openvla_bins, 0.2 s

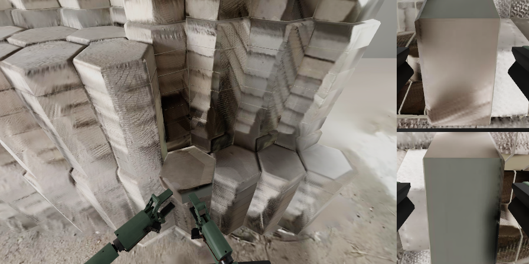R -23 236 643, -50 -58 65, 0 -74 -67, 74. L -91 228 652, 69 -48 55, 0 75 66, 74. Base. Head -4 42. Camera 1151, 0 -75 -66

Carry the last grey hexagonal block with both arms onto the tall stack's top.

136 124 126 128 128 126 255 121 125 128 127 128 129 255 128 128 128 128 128
